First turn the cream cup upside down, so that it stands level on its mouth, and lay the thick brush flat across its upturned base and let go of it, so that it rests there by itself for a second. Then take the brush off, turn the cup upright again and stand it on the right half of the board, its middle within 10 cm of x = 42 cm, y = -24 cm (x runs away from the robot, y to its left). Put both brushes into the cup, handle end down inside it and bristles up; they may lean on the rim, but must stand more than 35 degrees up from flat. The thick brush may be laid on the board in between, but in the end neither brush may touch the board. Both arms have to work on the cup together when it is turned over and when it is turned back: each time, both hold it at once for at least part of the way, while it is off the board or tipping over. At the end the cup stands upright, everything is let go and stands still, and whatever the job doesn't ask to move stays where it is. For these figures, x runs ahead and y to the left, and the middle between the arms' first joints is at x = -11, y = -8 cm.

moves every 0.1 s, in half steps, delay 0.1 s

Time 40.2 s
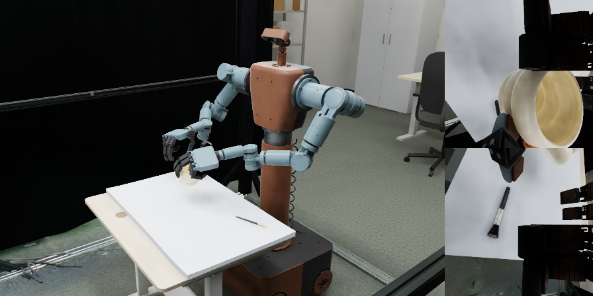C520 R447692736513598484590495544072e480659851 L465688685491587548419522445093e584664658

R497566555529486539494 L481508528453526498490
R505584539518492524500 L482508531455526499490
R513592523506498506500 L482508531455526499490
R513570513 L482526527458524498490
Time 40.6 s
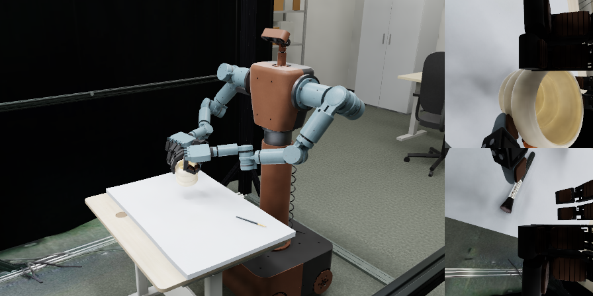C520 R448708743496600496587505550065e479657854 L461690692499599516410506457093e577659656

R508544510 L484540523464522500490
R502518504 L492558509478512500490
R499506502 L497570501493504500490
L498554496493500500490
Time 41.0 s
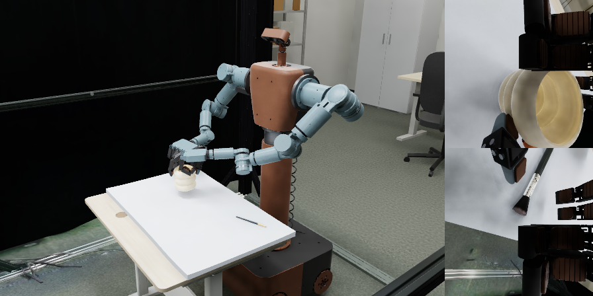C520 R450713744496600497586505550065e480658853 L460702695501600503406502466093e571653657

L499534494493500500490
L503512502500500500540
L510504499498500499540
L513500502500500500534
